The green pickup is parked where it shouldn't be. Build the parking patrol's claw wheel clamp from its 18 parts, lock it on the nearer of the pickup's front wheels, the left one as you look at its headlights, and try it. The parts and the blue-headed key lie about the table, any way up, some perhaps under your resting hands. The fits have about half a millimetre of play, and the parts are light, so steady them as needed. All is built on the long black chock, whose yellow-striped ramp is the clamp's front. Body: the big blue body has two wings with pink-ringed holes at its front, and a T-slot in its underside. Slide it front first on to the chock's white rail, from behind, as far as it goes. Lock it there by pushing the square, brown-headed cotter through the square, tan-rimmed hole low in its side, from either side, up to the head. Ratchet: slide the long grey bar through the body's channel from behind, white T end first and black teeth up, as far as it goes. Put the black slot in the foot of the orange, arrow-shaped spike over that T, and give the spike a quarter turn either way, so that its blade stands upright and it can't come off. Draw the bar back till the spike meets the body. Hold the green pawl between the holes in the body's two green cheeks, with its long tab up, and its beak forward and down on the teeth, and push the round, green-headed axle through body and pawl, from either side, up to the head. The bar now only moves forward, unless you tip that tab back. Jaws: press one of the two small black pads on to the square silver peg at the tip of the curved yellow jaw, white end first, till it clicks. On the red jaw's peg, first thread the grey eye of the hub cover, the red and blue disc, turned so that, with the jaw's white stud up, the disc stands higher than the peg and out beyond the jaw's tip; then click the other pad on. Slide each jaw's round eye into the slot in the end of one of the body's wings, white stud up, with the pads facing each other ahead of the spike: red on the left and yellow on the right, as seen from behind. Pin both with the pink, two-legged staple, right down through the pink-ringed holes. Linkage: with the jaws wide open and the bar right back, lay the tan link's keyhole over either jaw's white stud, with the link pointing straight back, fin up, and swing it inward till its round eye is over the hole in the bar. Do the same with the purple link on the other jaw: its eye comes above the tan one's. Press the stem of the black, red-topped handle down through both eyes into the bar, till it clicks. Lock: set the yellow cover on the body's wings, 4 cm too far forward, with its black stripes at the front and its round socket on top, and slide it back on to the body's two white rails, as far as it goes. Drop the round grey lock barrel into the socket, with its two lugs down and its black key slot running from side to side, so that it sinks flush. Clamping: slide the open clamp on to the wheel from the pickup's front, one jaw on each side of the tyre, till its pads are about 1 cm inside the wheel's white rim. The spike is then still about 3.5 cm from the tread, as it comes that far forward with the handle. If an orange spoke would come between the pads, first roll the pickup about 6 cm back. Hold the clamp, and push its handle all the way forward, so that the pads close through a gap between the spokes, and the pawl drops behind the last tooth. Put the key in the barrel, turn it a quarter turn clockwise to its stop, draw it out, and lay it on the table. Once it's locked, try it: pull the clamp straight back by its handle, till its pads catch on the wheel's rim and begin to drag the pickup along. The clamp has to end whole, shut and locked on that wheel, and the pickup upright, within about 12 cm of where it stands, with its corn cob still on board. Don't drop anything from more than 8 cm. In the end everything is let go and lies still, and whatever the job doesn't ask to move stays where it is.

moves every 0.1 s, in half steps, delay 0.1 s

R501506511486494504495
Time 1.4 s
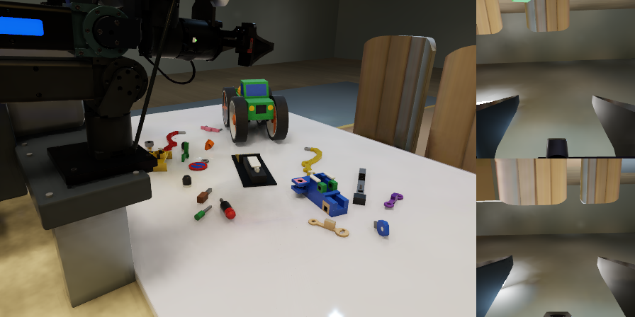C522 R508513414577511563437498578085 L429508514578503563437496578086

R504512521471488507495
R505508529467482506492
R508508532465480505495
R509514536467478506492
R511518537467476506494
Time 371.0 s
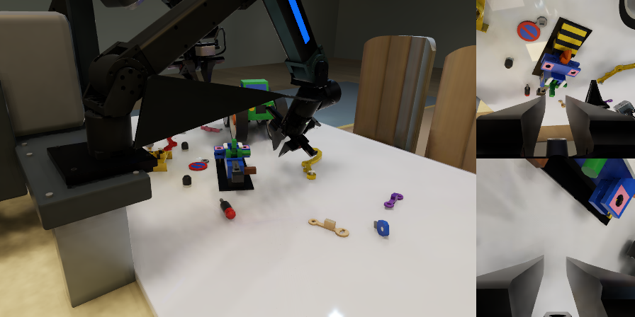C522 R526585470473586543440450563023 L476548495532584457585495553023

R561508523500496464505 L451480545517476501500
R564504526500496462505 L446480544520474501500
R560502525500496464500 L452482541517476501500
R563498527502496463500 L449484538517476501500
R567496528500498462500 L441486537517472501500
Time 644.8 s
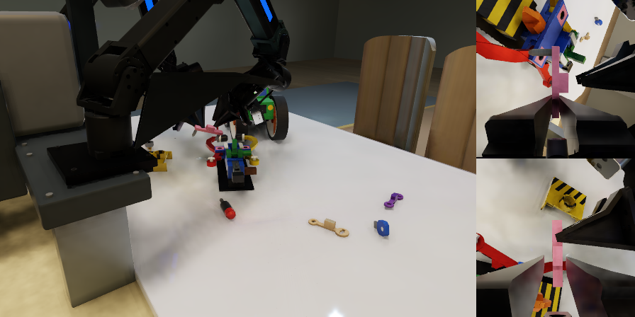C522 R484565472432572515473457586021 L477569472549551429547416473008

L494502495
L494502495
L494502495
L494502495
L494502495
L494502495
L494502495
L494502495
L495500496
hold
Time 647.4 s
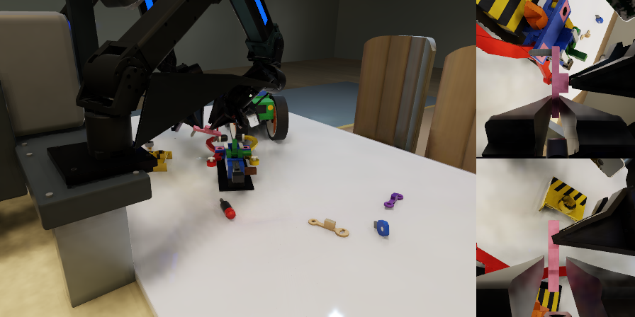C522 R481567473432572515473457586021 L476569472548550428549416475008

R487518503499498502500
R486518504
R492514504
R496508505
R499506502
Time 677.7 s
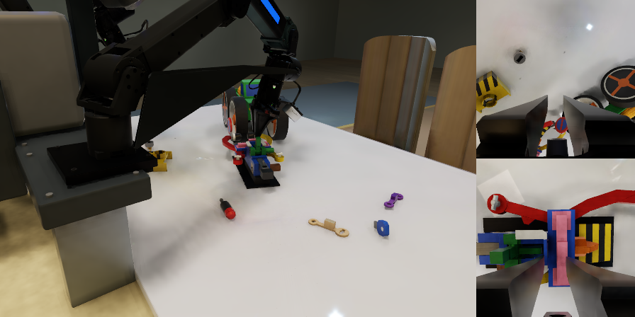C522 R512574472474596496483500599021 L424544517533591526532463587018

R554488462502520494500
R551488462505520494500
R552488457503520493500
R535490479505512494500
R533492475505514494500
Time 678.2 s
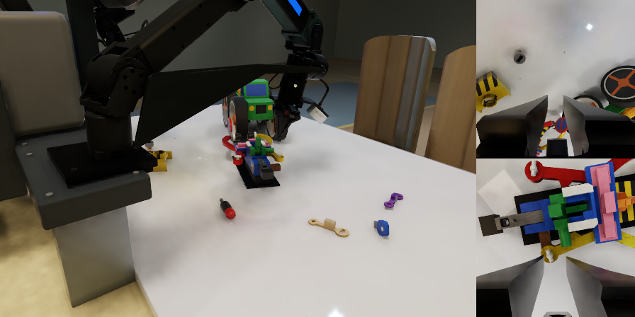C522 R525572460478598498499502600021 L424544517533591526532463587018

R533492465505516494500
R547490451503520493500
R537492471505514494500
R530492470505514494500
R527490463505516494500
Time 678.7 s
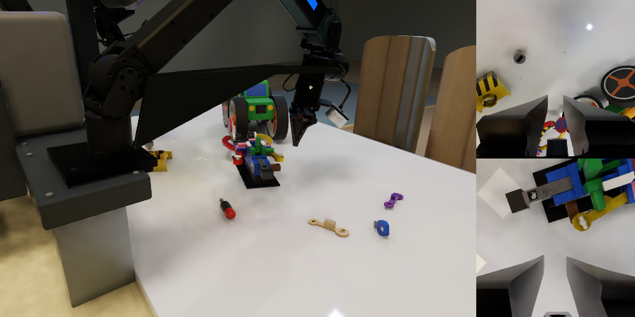C522 R533571449482598500512502599021 L424544517533591526532463587018

R540488447503522493500
R532492467503516493500
R525494466502514494500
R523492459503516493500
R531490440502522491500
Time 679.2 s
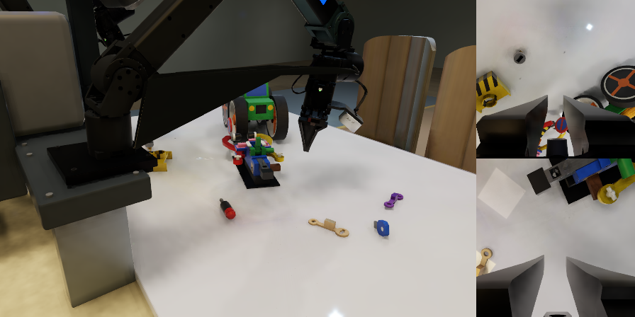C522 R538570438486599501525502597021 L424544517533591526532463587018

R527490463503514493500
R520492465503514493500
R515492456503516493500
R523490436502522491500
R521492461502514491500
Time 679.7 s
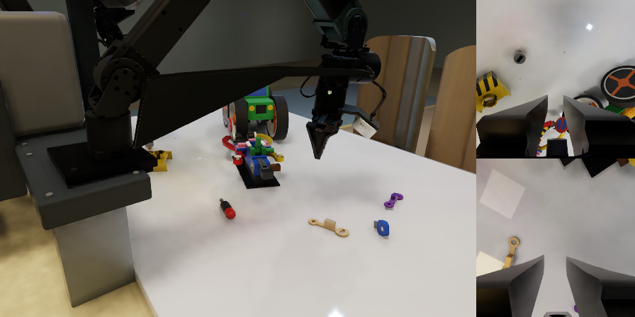C522 R542569423491600502540502592021 L424544517533591526532463587018

R515494463502514491500
R506496454502516491500
R513494433500522490500
R516494459502516491500
R512512469502512491500
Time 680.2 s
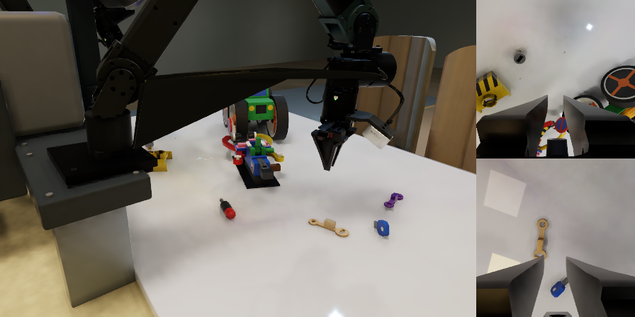C522 R544569409495600500553503585021 L424544517533591526532463587018

R506532467503514493500
R507538457501516493500
R512544476501510493500
R508548499502502494500
R507544511505500497500
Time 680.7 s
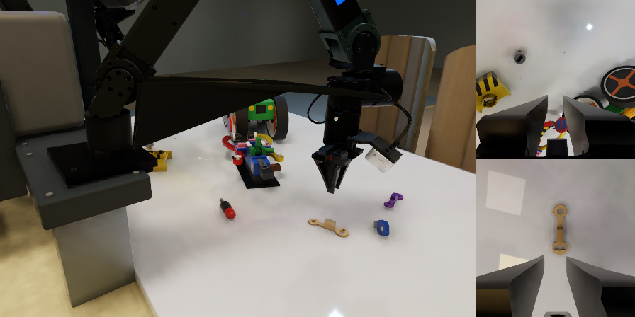C522 R544577400498600499561502579021 L424544517533591526532463587018

R508534509505500497500
R508526509
R505520509
R504518511
R504518511
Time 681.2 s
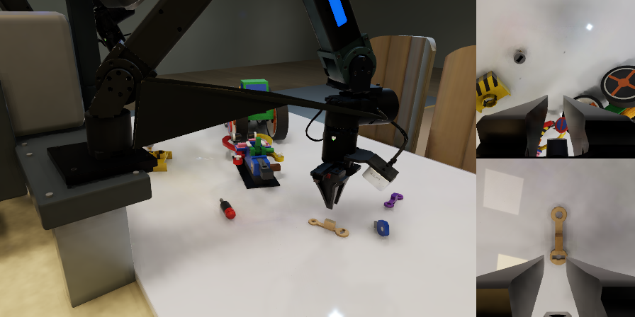C522 R544584400499600499561501579021 L424544517533591526532463587018

R505516509
R505516509
R505516509
R507510511
R507504511
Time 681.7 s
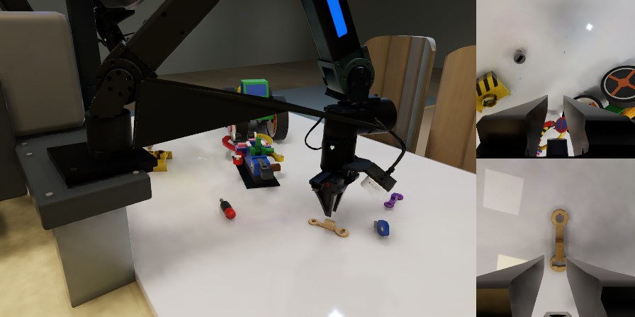C522 R544588400499600499561502579021 L424544517533591526532463587018

R507500511
R507500511
R507500511
R504500508
R502500504
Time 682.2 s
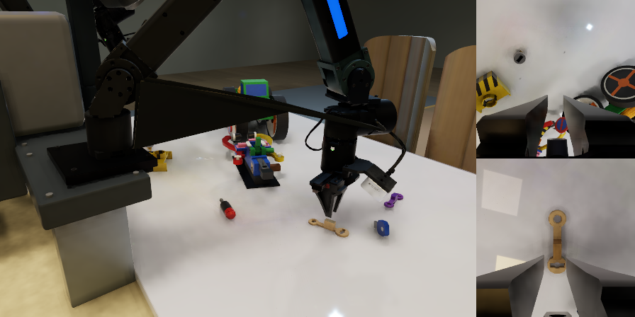C522 R544589401499600500561500579021 L424544517533591526532463587018

hold
hold
hold
R499512502
R499522502
R499526502
